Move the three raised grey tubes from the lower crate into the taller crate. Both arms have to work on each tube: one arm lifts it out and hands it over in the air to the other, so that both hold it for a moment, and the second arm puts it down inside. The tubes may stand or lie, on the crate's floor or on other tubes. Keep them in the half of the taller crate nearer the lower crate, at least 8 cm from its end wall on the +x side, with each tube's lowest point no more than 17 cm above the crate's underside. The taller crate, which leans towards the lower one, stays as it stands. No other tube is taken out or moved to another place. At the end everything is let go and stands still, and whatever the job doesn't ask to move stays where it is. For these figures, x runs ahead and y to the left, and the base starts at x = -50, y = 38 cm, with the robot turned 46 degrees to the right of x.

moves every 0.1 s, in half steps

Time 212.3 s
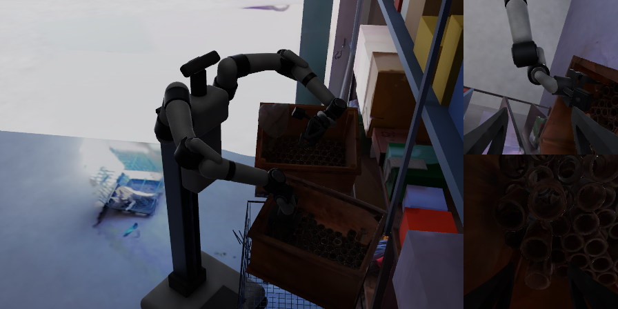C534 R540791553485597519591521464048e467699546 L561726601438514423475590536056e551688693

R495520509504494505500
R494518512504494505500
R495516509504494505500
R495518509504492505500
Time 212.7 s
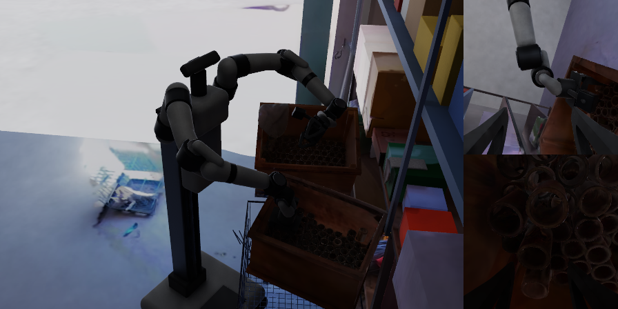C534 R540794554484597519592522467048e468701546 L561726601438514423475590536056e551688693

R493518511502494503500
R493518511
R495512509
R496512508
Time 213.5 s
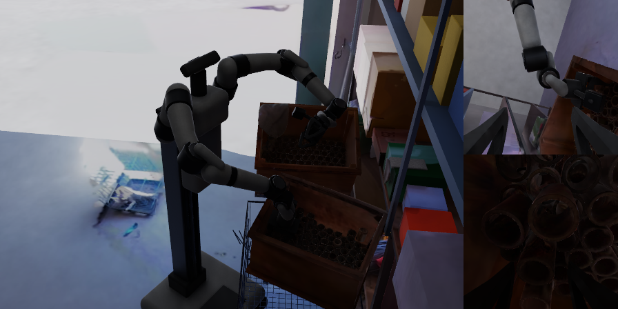C534 R539798555482597519592523468048e469703546 L561726601438514423475590536056e551688693

R497510505
R497506505
R498502504
R498502504
R498502504
R498502504
R498502504
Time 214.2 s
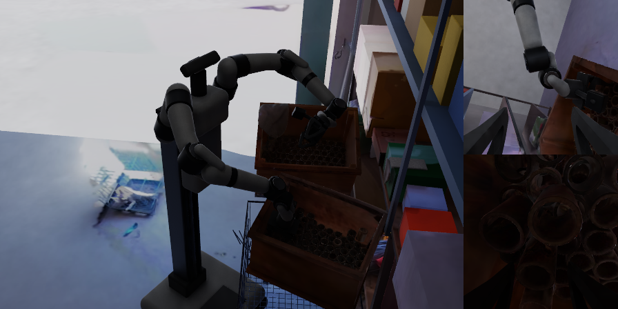C534 R539799555482596519592524469049e469703546 L561726601438514423475590536056e551688693

hold
hold
hold
hold
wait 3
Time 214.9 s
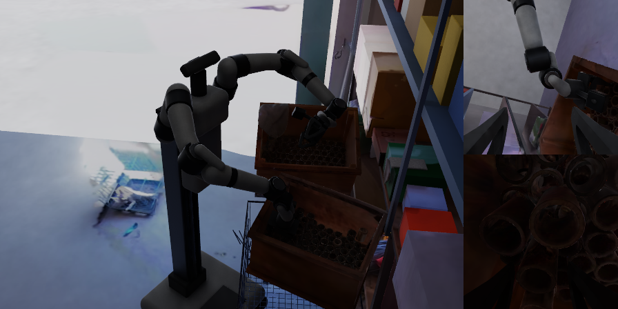C534 R539799556482596520592524469049e469704546 L561726601438514423475590536056e551688693

R500498500500500500470
R500496500500500500470
R500496500500500500482
R500498500500500500489
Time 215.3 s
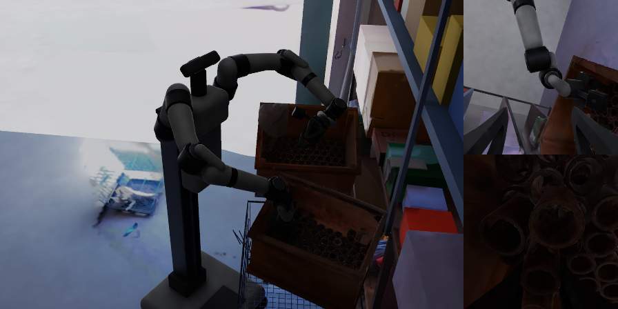C534 R539799555482596520592524469030e469703546 L561726601438514423475590536056e551688693

R500496500500500500489
R500496500500500500489
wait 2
R503478498
R507458492503500500490
R510428487506502498490
R511410481508506497490
R517408476517512492490
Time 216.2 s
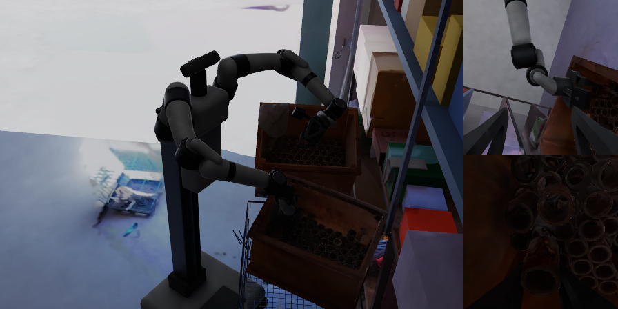C534 R540787554484595525592524469030e466699545 L561726601438514423475590536056e551688693

R520416480525514490490
R512428480531518491490
R510436480533518490490
R511438489534518488490
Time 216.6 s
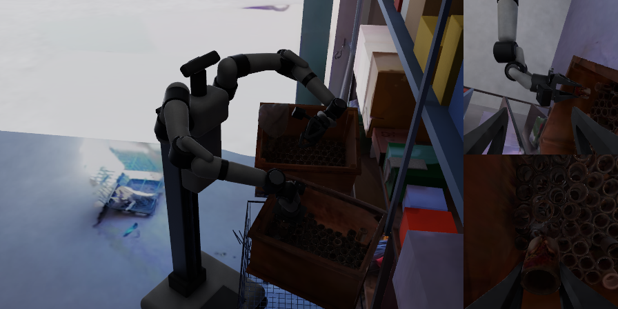C534 R544773551495589545590523464030e462696543 L561726601438514423475590536056e551688693

R511440494534518488490
R509444508535518490490
R508446514534518488490
R507450528534518488490
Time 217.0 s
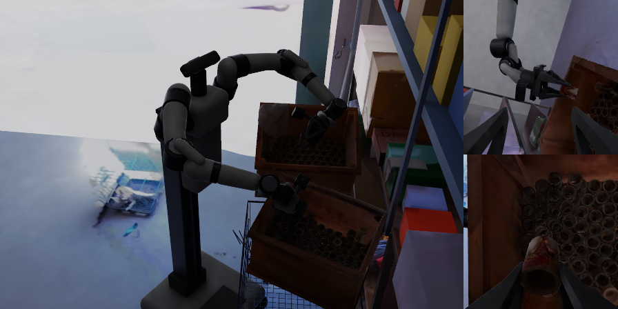C534 R547763554509575565587526459030e457697542 L561726601438514423475590536056e551688693

R508452537534518488490
R508452542534518488490
R506456541534520488490
R506456541533520487490
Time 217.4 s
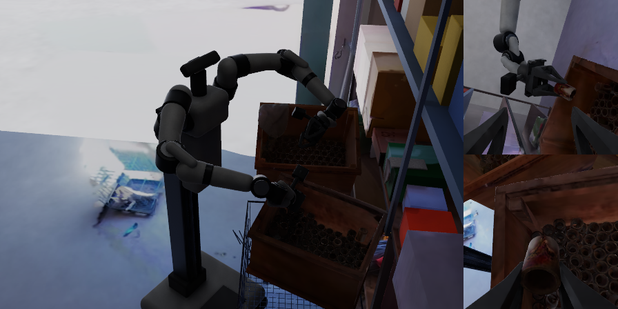C534 R549754564523556580585529455030e451699541 L561726601438514423475590536056e551688693

R506456541531520488490
R506454543533518490490
R508454542533518487490
R509454541533518487490
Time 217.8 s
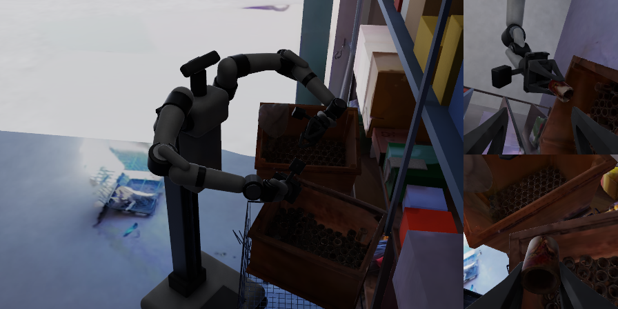C534 R550746573537534586581533452030e445700540 L561726601438514423475590536056e551688693

R506456541533518487490
R508454542533518487490
R506456543533518487490
R506458543534516488490
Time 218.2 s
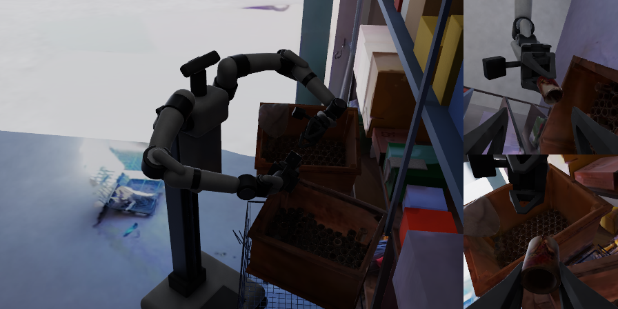C534 R553736582550509586579536450030e441704540 L561726601438514423475590536056e551688693

R503462546535516490490
R505460545534518488490
R505458545534518488490
R503476526521510494490
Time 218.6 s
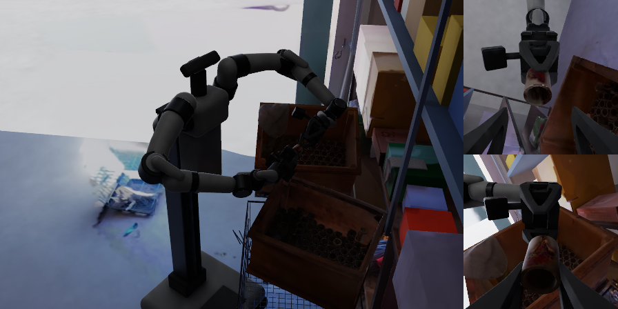C534 R553729591559486579576541450030e439708540 L561726601438514423475590536056e551688693

R499492508507502499490
R501498494
R502496496
R502496496
R500494497
R499496498
R500496500
R500496500
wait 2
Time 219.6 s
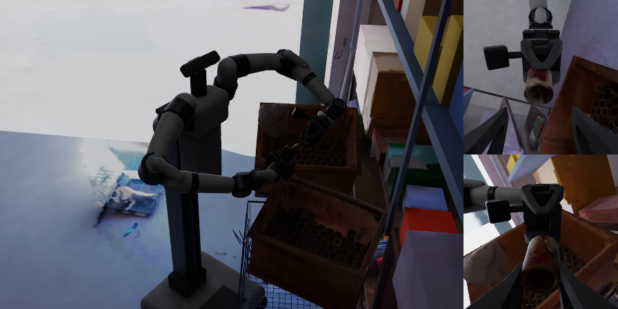C534 R553729592560485579576542451030e438709540 L561726601438514423475590536056e552688693

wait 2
L489500483
L480504468
L478504466
L481502472
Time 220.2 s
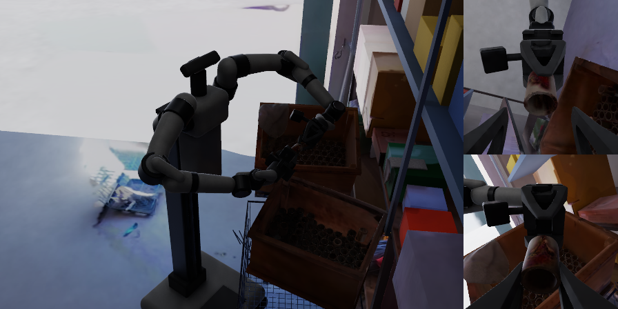C534 R553729592560485579576542451030e438709540 L558727596438514423475590536056e552689692

L486504478
L484504480
L485502484
L489502486
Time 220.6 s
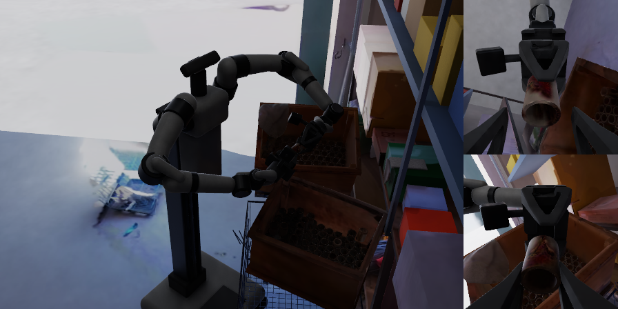C534 R553729592560485579576542451030e438709540 L556727593438514423475590536056e553689691

L487502487
L486502486
L486502486
L490502490
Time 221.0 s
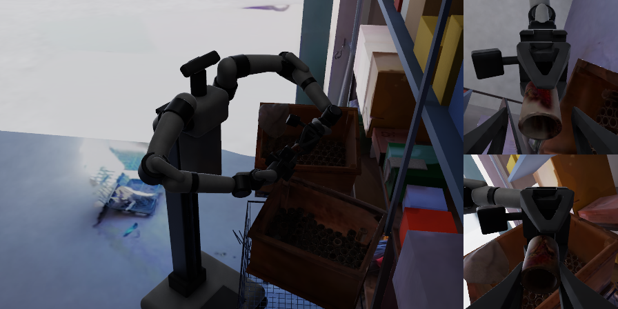C534 R553729592560485579576542451030e438709540 L554728591438514423475590536056e553690690

L495500497499500498462
L499500498499500498462
L499498498500500500476
L499498498500498500490
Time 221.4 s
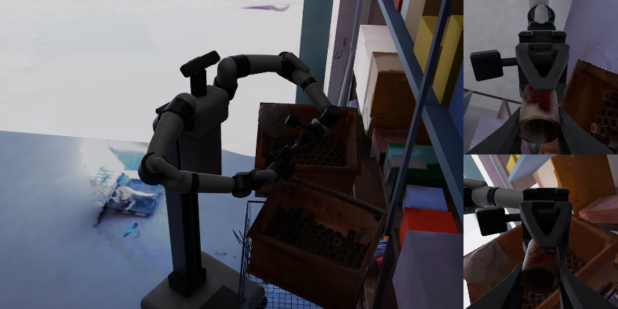C534 R553729592560485579576542450030e438709540 L554728591438514423475590536029e553690690

L498498497500500500490
L500496497500500500490
L499496498
L497496500
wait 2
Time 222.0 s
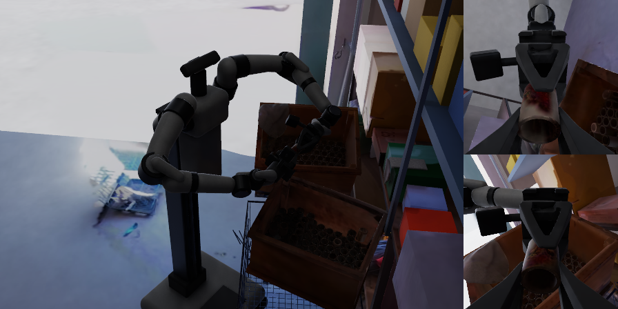C534 R553729591560485579576542450030e438709540 L554728590438514423475590536029e553690690

R500498500500500500529
R500498500500500500529
R500498500500500500522
hold
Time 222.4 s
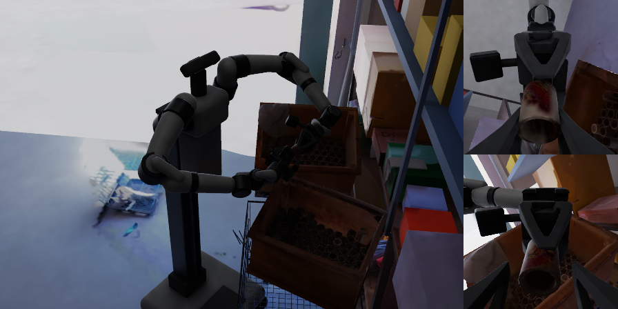C534 R553729591560485579576542450057e438708540 L553728590438514423475590536029e553689690

hold
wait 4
R485502481493502511500 L519496524511500494490
R473508463488504520500 L537494547521500488490
R471506454486504521500 L548486554522500483490
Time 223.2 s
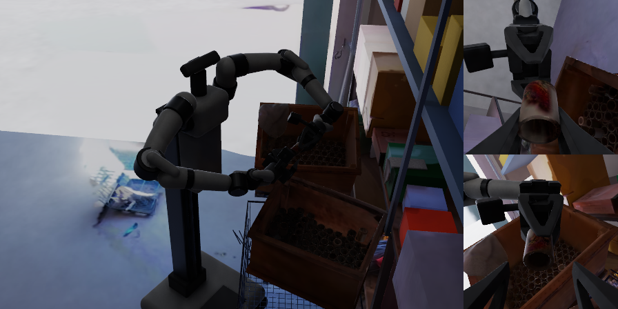C534 R551730587562494578571545447057e435704540 L557729596438523425478587545029e551686691

R485516458483504524500 L543492548524500481490
R495526461481504528500 L534508547531504481490
R507532457479506532500 L532518544534504478490
R512534457479508532500 L530516538533504477490
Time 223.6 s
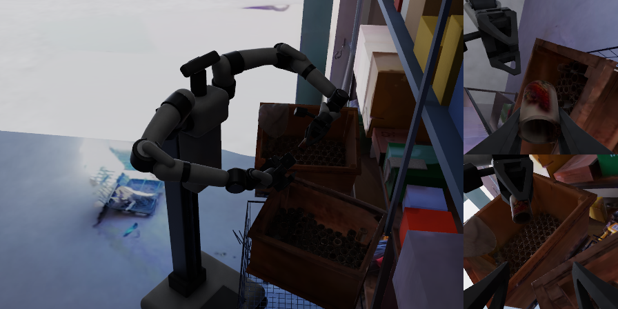C534 R549737579563517576559552439057e434697541 L565733605442547433490577563029e548681692

R516532462479506532500 L526516536533504477490
R517530466479504532500 L531520537534502478490
R519528462479506529500 L533518535534502478490
R517528464479506529500 L532520534534502478490e494486502
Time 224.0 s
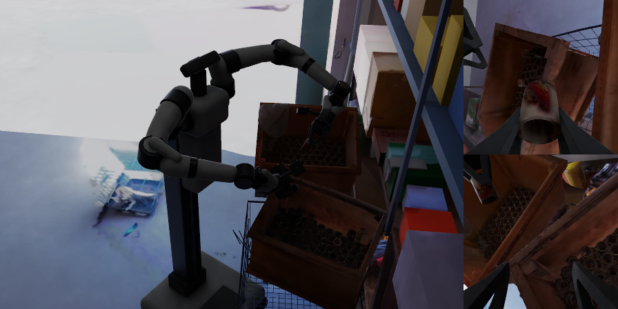C534 R551745571559541569545555429057e440695541 L570738614449569449502560580029e546677691

R516530465479504532500 L531520537534502478490e494488502
R518528465478504530500 L532520538534500478490
R518528465477504529500 L531524542535502480490
R517530466478504530500 L534520540536502477490
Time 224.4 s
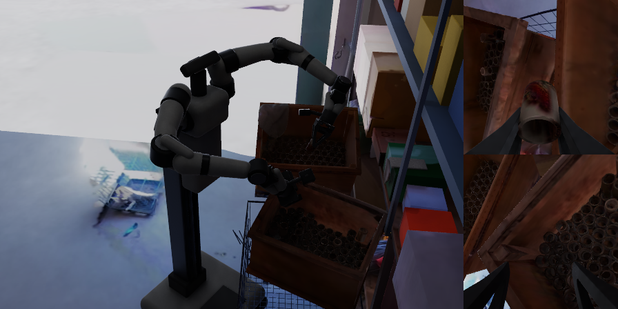C534 R553753564549563560530552420058e449693542 L576743621459585467509539591029e545674690

R514532469478504530500 L534522537536502477490
R511534476478504530500 L534524540537502479490
R506538485478504530500 L532532541537502479490
R503542490479504532500 L529538543537504479490
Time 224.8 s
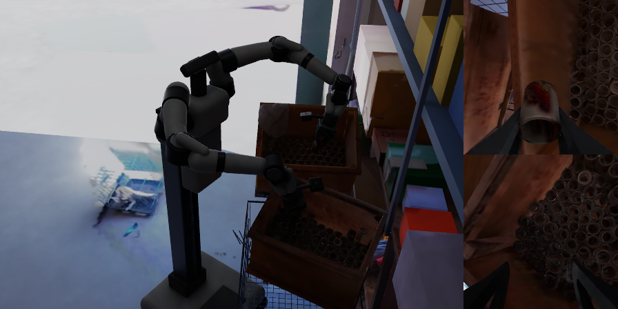C534 R555760558536580547516544412058e461693544 L582750630471595490514514598029e544673688

R493546501479502532500 L522548541535504480490
R491550507481502530500 L520554538534504478490
R492530509488502520500 L512536521522502486490
R491528512489502519500 L507536515519502488490
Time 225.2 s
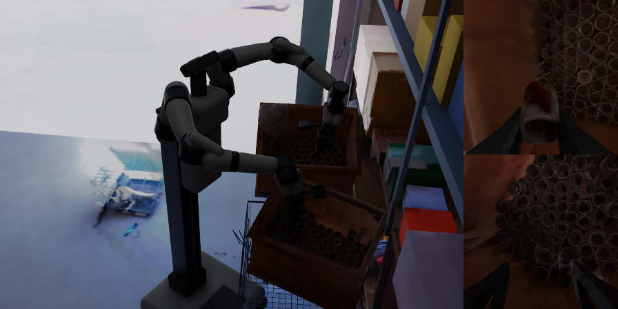C534 R554769558522590537507536407058e470695546 L585760637482598510515492599029e545673686

R485534510487504523500 L512548521522502486490
R484538512486502521500 L504554525523504487490
R486534518488500520500 L504556522521504488490
R486536514487502523500 L506562523523504487490
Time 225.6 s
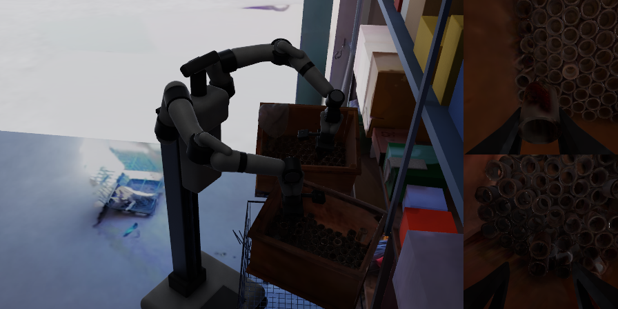C534 R551776560510596528500528404058e476696549 L588770643492596526514476596029e546674683

R484536512489502521500 L501564524521504488490
R491522515493500513500 L497542512512502493490
R492516509493500511500e525480526 L501532507511502494490
R491516505493502511500e528474529 L505530509512502493490
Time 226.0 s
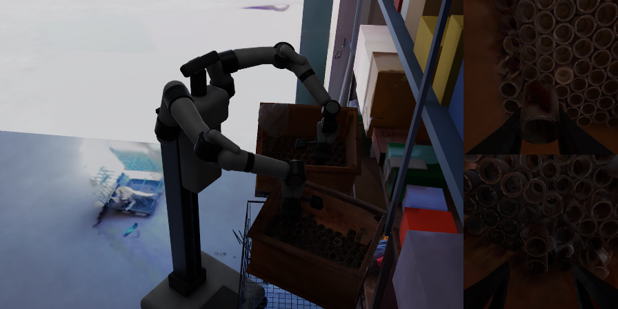C534 R547783561498598521496521402058e482696553 L588779646498594535513466593029e548676681

R499510506493502508500 L500534513512502493490
R506502511495502504500 L500528513509502495490
R502506506494500505500 L501520507508502497490
R496508501497500505500e520482525 L502516506508502497490
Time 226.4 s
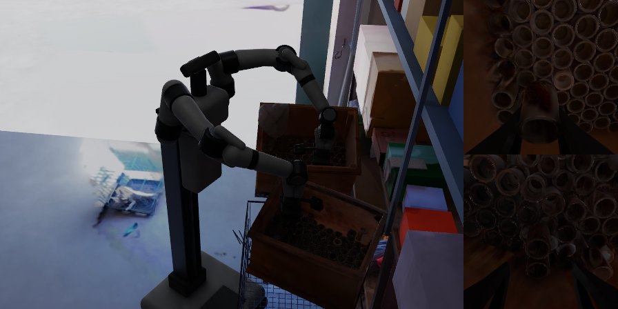C534 R547784563495598519495518402058e485695557 L588784647500592540513461591029e549678679

R497506500497500505500e520478525 L503514508506502495490
R502500503 L503512508505502496490
R509496508498500501500 L502510506505502496490
R504500505 L501510504
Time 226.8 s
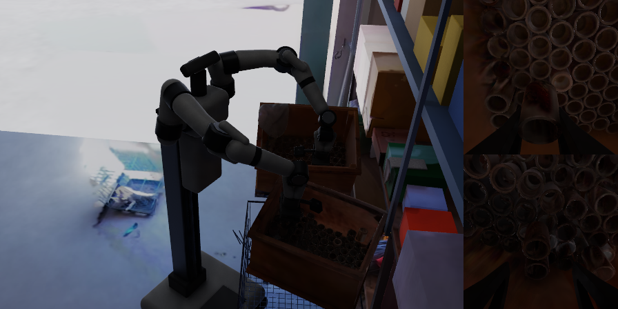C534 R546786563492598517494517402058e488693560 L588786649502591542512458590029e550679678

R501502502497502502500e514488517 L501510504506502498490
R498502501e512484519 L502508503
L501504502
R507494505 L504500502
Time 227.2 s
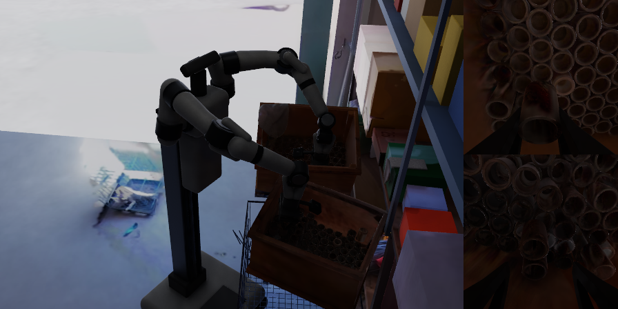C534 R545787563490598515493515401058e489692562 L587788649502590544513457589029e550680677

R505494503 L504498502
R504496502 L504498502
R503496500 L504498502
hold
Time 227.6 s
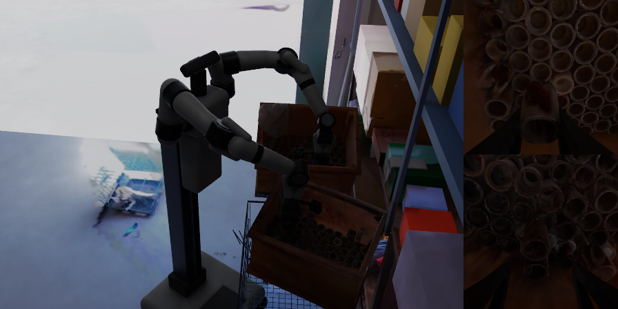C534 R546787563490598516493515401058e489692562 L588787649503590544513456589029e550680677

hold
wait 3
R501504504500498503500 L504524512
R501510507501498507500 L507548525
R499508508502498506500 L500542520
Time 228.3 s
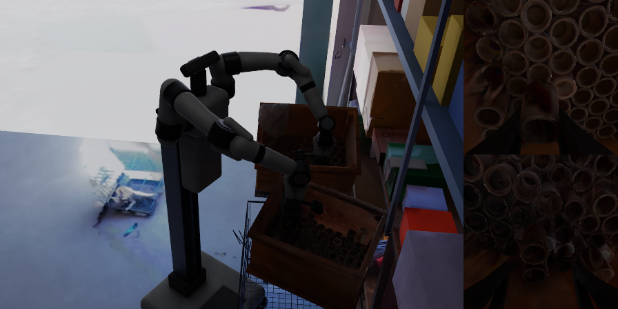C534 R547788563489598515493515401058e491693563 L589793652503589545513455588029e552683676

R496512511502498506500 L498532517
R496512508501498507500 L505530509
R495510509501498507500e516502518 L506520508
R495510509502498509500e518504519 L498518507498500501507
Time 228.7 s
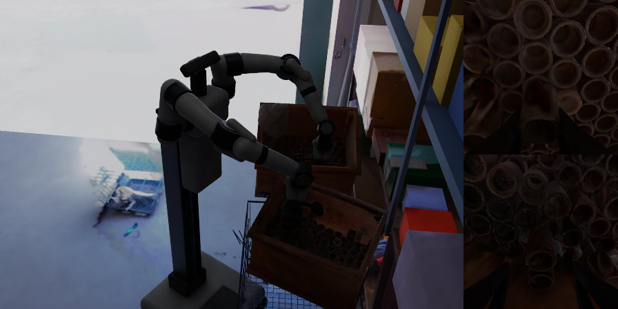C534 R547790565486598516494516401058e493695565 L589798655503589545513455588029e553686676

R492512503500498510500 L502516503
R494516502500500510500 L502518506
R492518509502498509500 L499514506
R493518511502498506500 L500506503
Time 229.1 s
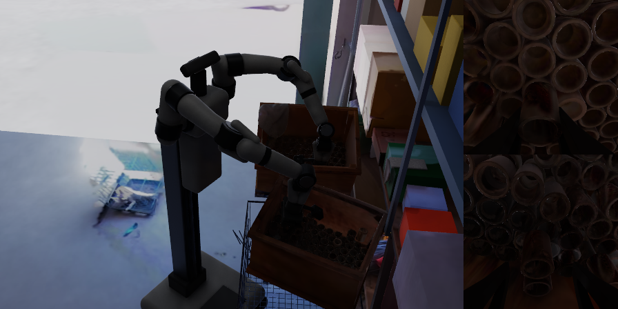C534 R546793565481597516494515401058e496698568 L590801656503589545513455588029e553688676

R493514508 L500508503
R494510505 L498506504
R496508501 L498506504498498501514
R496508501e506500511 L497506505
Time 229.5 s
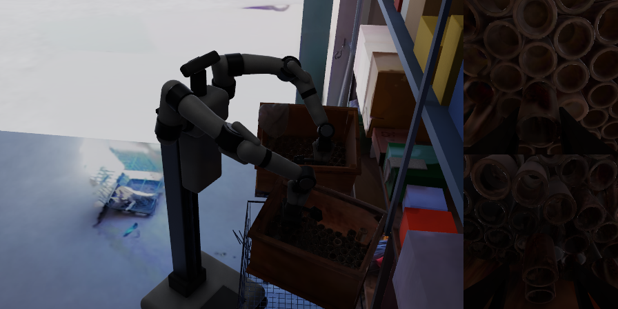C534 R546795566480597517493516401058e497699568 L590802656503589545513455588037e553688676

R494510502e506498511 L497504502498500501496
R495508504 L499498498497500500490
R500506503 L500498500500500500495
R497506500
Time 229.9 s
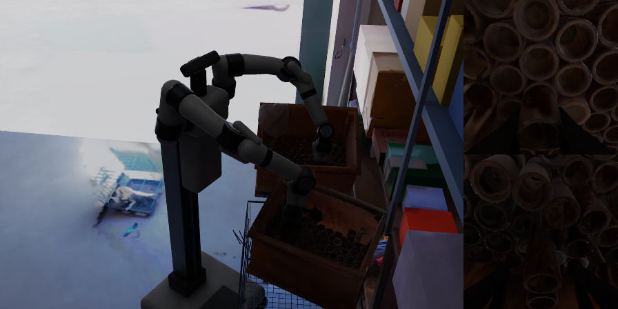C534 R546797566480597517494516401058e497699570 L590802656503590544513456589030e554688676

R496504498
R496502501
R494502499
R496502501
R494502499
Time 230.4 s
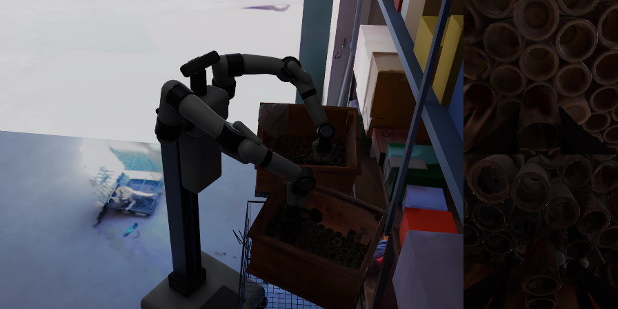C534 R545797566480597517493516401058e498699570 L590802656503590544513456589030e554688676

hold
hold
hold
hold
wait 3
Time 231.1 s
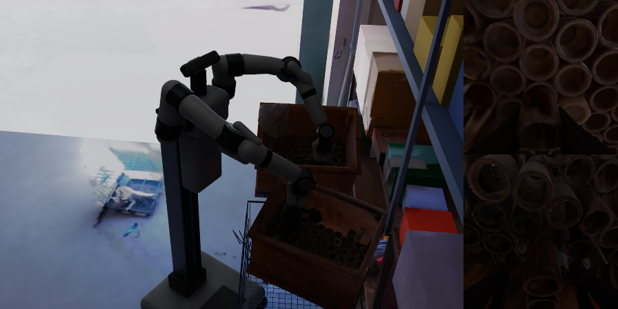C534 R545797567480596517494516402058e498700570 L590802656503590544513456589031e554688676

R500496500500500500461 L500496500500500500524
R502496499498500501461 L500496500500500500524
R502498499498500501474 L500496500500500500514
R500496497500500500492
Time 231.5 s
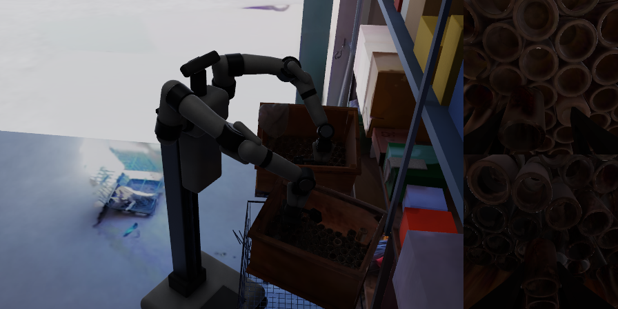C534 R545797566480597517493516401027e498700570 L590802656503589545513455589054e554688676

R500496500500500500492
R500496500500500500492
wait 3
R503478495 L500480490
R508458491 L498464481
